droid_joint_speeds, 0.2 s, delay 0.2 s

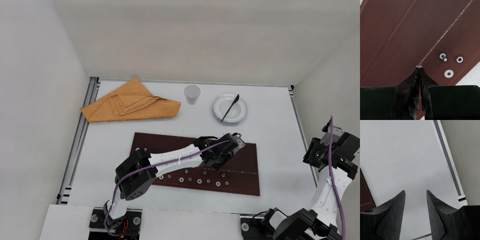R joints -38 66 57 -42 -13 -14, 248 -459 169, 61 -20 -77, -32 -95 -1, 31. L joints -60 115 89 -31 -4 -6, 244 -112 80, 32 -44 -84, -80 -59 1, 3. Camera -102 37 995, 51 3 -86, 5 -100 0

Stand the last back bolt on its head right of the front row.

[0.00, 0.00, 0.00, 0.00, 0.00, 0.00, 0.66, -0.16, 0.46, 0.72, -0.26, 0.09, 0.12, 1.00]
